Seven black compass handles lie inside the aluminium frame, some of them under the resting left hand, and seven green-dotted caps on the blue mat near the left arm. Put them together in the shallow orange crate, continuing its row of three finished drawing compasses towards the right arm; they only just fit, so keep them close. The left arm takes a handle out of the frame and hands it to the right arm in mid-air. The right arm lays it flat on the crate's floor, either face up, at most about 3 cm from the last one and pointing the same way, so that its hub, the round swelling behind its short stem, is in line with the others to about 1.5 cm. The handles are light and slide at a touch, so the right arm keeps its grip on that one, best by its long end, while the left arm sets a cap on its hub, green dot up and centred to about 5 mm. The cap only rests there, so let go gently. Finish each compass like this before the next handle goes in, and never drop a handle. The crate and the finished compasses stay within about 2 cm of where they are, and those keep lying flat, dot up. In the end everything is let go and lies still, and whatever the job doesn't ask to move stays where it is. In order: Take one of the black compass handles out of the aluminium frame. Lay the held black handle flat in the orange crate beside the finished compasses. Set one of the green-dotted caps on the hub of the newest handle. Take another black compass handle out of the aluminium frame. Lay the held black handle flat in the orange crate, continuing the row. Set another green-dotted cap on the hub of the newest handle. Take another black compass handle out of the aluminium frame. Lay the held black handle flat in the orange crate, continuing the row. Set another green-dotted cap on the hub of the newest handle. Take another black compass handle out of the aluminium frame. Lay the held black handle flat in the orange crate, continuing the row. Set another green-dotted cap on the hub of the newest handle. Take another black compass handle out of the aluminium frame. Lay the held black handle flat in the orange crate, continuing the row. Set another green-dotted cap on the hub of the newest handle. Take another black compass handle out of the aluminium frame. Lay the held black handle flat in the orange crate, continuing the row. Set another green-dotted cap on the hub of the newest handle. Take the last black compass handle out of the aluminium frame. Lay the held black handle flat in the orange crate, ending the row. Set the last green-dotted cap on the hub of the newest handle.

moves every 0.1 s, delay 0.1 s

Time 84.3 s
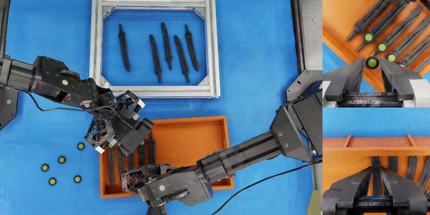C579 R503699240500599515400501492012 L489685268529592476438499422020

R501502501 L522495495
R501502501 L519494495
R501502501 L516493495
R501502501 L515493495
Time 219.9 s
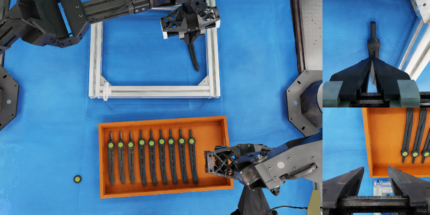C579 R547672251502599516400502495038 L525693337512598483597492523000

L500475495501502498500
L496478484501506497500
L492478475501511497500
L489476468501510497500
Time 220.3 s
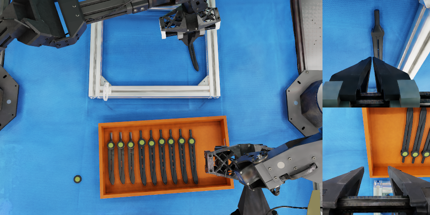C579 R547672251502599516400502495038 L523690334510598482598494518000

R499500501 L487474464501507497500
L492478476501503497500
R492499501 L491477477
R486499503 L488478475
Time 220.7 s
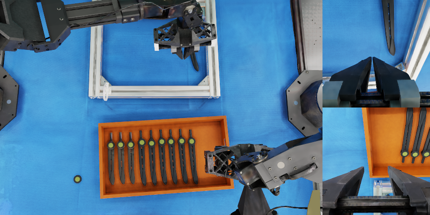C579 R547672251501599515400502495038 L519686322509598482599493509000

R488501503 L492479482
R480502506 L492478476
R471502507 L488478472
R476502507 L491480479
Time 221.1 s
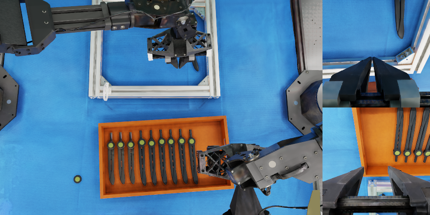C579 R541671251501599515400501494038 L515682314509598482599492510000

R473501508 L491480477
R468502507 L489480473
R475502505 L491483480
R473501508 L490484476
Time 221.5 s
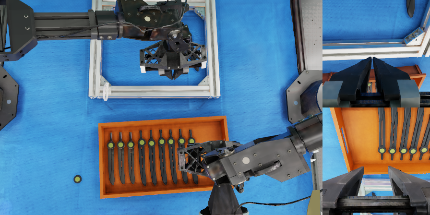C579 R530671253501599515400502495038 L511677304510598482599492509000

R468500508 L487486472
R461500509 L485487467
R459500511 L485488462
R460500510 L484492463
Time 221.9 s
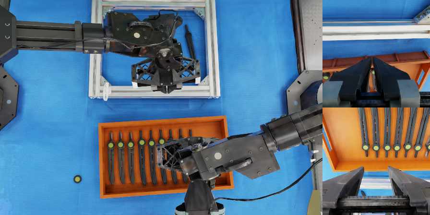C579 R518670255501599515400502494038 L506675292510598482599492510000

R462500509 L485493466
R475501507 L490494478
R482500506501501500500 L491495481
R484499505 L491496483
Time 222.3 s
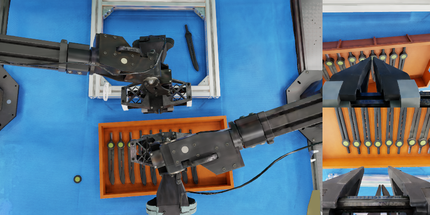C579 R508670257501599515400502495038 L502675282510598482599491509000

R485500505 L491496483
R490500505 L495495488
R494503505 L496496493
R495505504 L497496496
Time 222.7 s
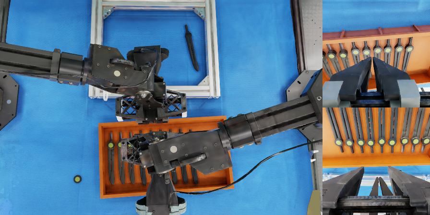C579 R504671257501599515400502496038 L500674277510598482599491509000

R496509504 L498496498
R497510504 L499496499
R498509504 L500496501
R500511504 L500496501
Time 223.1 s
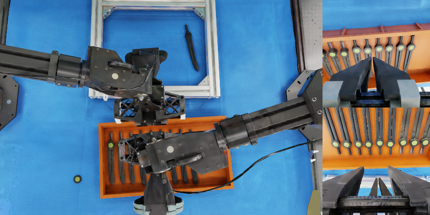C579 R503673257501599515400501495038 L499674276511598482599491509000

R502511504 L500496501
R501510505 L500496501
R502511505 L501497501
R502509505
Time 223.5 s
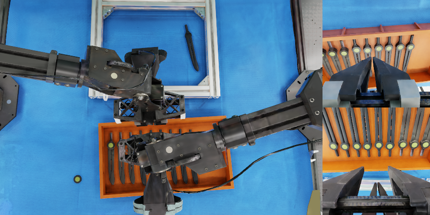C579 R503675257500599515400501495038 L499674276511598482599491510000

R502506505
R501504504
R502504505
R502503505
R502503504
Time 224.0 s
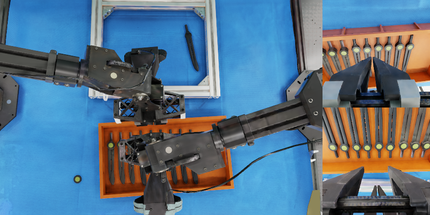C579 R503676257501599515400502495038 L499674276511598482599490510000

R501502503
R500501502
hold
hold
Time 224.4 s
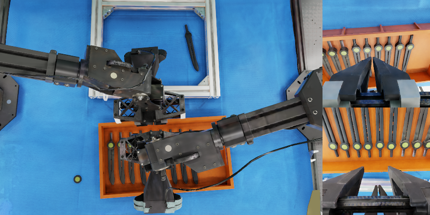C579 R503677258501599516400502495038 L499674276511598482599490510000

hold
L502500505
L504500509
R500497500 L508500521500499500525
R500495500 L514500532500498500525
R500489500 L516502539500498500518
R499483500 L516506541500498501500
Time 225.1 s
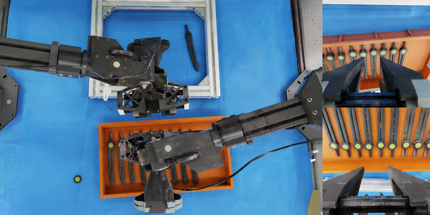C579 R504677258502599516400503495038 L502672282513598483599489511024

R498480499 L517506541500498501500
R497480500 L517506540499498501500
R497482499 L517505540499498501500
R496484499 L517505541500498501500
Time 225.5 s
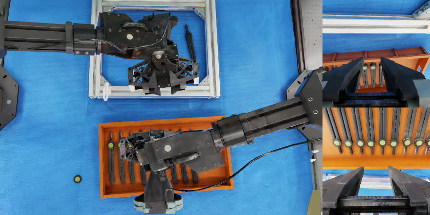C579 R504674258504599517400505495038 L508672298513598483598489514025

R496486499499500503500 L516508541500498500500
R497488498499500503500 L516509540500498500500
R497489499 L516513540
R498489498 L516515540499498501500
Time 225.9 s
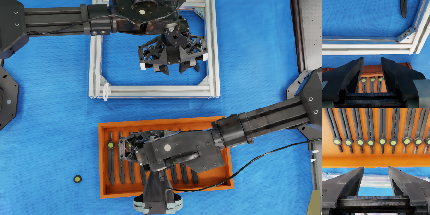C579 R504673258504599516400505495038 L514674311514598484598489517025

R498490499 L515519539
R498492499 L515519539500498500500
R499496499 L515520538
L514519537500498500500
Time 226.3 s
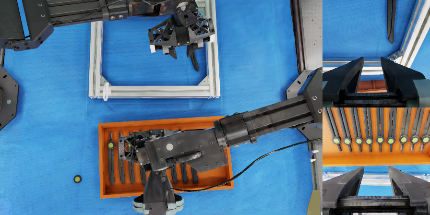C579 R503671258502599516400502495038 L519679324514598484598489519025

L509513526
L508512523
L509511521
L508511521
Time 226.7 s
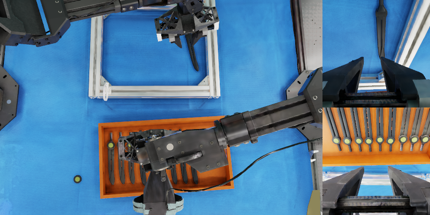C579 R503670258501599516400502495038 L522683332514598484597489521025

L505509519500499500500
L505508516
L504509513
L504508510
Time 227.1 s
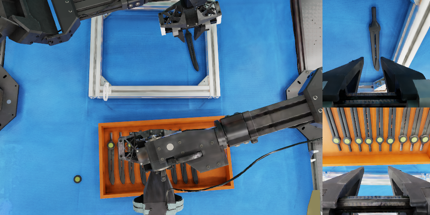C579 R503670258501599516400502495038 L524685336514598484597489522025

L503507511
L502506511
L502506510
L501506508
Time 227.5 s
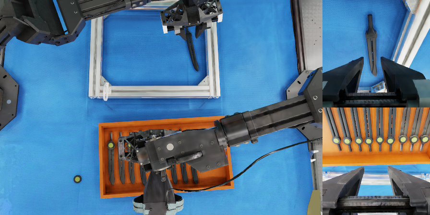C579 R503670258501599516400502495038 L525687339514598484597490522025

L501506505
L500505505
L500504504
L500502504
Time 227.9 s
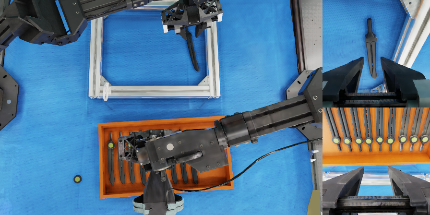C579 R503670258501599516400502495038 L525689339514598484597490522025

L500502504
L500502504
L500502504
L500501503
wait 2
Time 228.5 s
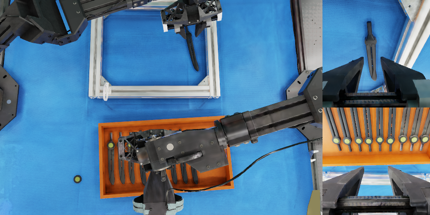C579 R503670258501599516400502495038 L525689340514598484597490522025

hold
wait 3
L501504497500499499500
L502507495
L502510492
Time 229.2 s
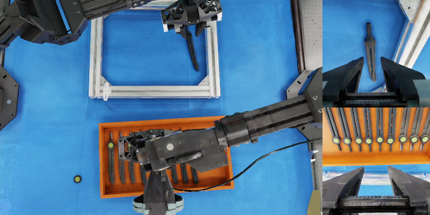C579 R503670258501599516400502495038 L525690340515598484597489522025

L501510492
L501509491500499500500
L501507491
L501506491
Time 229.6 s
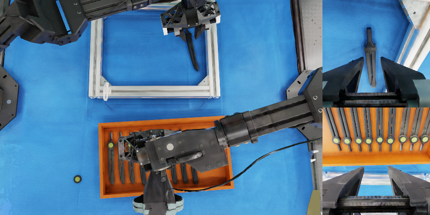C579 R503670258501599516400502495038 L526694340516598485597488523025

L501506492
L500508492
L500506493
L500506493
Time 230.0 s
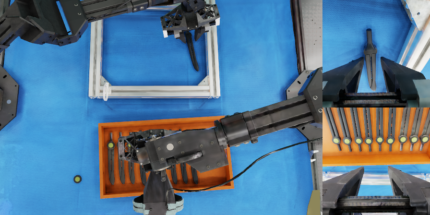C579 R503670258501599516400502495038 L526696340516598485596488523025

L499506493
L499504493
L499504493
L499503493
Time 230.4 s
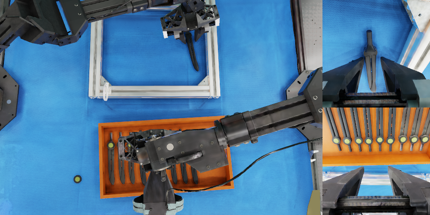C579 R503670258501599516400502495038 L526697340516597485596487524025

L500503493
L499503492
L500502493
L500501497
L500501497
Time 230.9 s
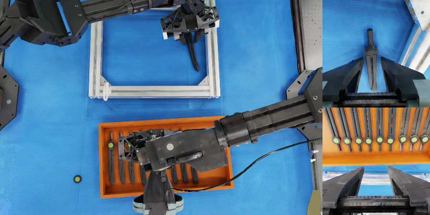C579 R503670258501599516400502495038 L526697339516598485596488523025

L500501496500500502500
L500502497502500504500
L500503497504500506500
L500503497505500507500
L501503498505500506500
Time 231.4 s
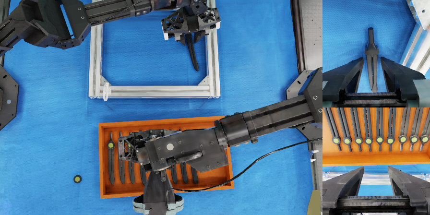C579 R503670258501599516400502495038 L526697339512599487597492524025

L501503498504500504500
L500502499
L500502499
L500502498
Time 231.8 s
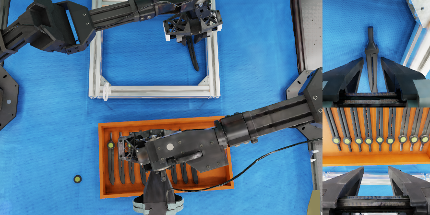C579 R503670258501599516400502495038 L526697339508599491597495523025

L500502499
L500502499
L500502499
L501502499500500500475
